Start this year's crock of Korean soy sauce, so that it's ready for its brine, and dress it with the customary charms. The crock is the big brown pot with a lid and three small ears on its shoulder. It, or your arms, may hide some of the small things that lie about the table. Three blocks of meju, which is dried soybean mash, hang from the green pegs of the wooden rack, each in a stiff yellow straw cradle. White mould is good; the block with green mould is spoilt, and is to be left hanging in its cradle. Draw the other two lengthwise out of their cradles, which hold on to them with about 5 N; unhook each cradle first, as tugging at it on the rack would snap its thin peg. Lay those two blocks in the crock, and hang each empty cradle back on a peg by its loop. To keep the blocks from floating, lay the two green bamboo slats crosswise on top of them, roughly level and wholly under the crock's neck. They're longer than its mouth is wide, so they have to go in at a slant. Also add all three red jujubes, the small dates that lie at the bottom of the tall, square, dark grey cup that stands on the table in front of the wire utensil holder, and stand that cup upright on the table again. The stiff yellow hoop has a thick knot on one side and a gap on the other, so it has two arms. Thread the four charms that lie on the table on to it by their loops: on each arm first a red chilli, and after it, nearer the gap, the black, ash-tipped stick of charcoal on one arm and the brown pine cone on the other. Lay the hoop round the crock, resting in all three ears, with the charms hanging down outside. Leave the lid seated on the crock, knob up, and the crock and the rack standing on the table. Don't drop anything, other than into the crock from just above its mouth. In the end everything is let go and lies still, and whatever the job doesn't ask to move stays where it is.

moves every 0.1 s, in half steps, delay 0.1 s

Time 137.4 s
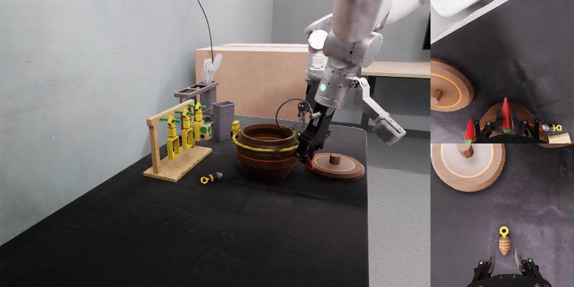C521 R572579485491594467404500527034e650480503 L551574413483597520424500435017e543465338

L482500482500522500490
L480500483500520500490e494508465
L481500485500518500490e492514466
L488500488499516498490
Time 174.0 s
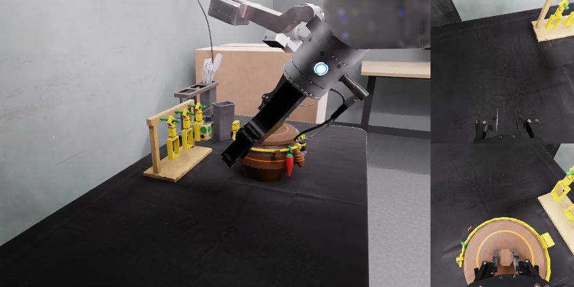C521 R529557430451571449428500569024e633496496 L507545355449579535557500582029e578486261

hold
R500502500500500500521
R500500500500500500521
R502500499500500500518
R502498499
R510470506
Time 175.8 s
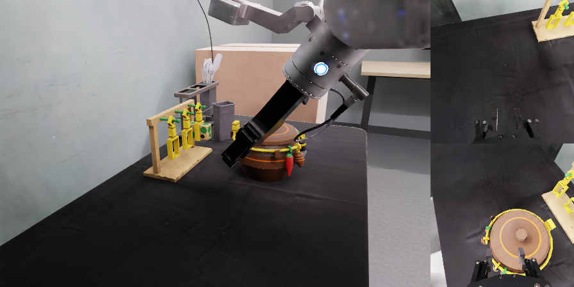C521 R545543432451571449428500569043e648490502 L507545355449579535557500582029e578486261

R505492502
R501496502
R501496502
hold
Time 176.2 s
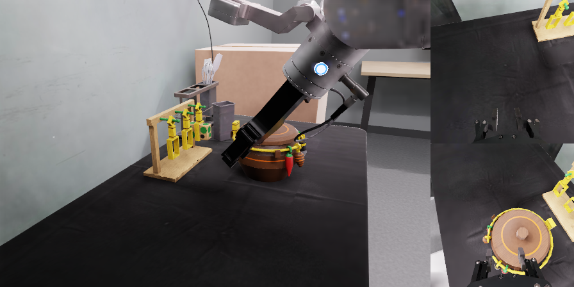C521 R546542432451571449428500569043e649489502 L507545355449579535557500582029e578486261

hold
hold
hold
hold
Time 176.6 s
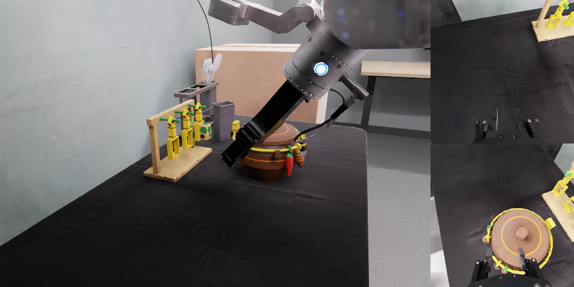C521 R546542432451571449428500569043e649489502 L507545355449579535557500582029e578486261

hold
hold
hold
hold
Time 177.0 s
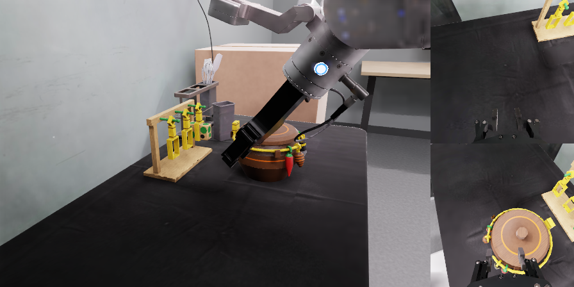C521 R546542432451571449428500569043e649489502 L507545355449579535557500582029e578486261

hold
hold
hold
hold
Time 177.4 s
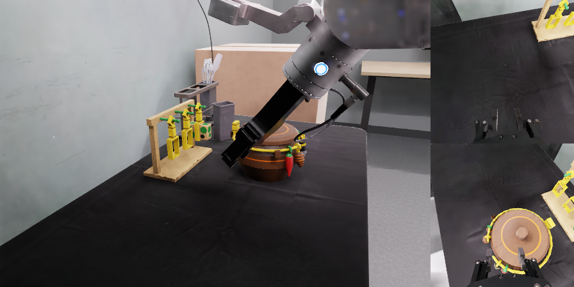C521 R546542432451571449428500569043e649489502 L507545355449579535557500582029e578486261

done
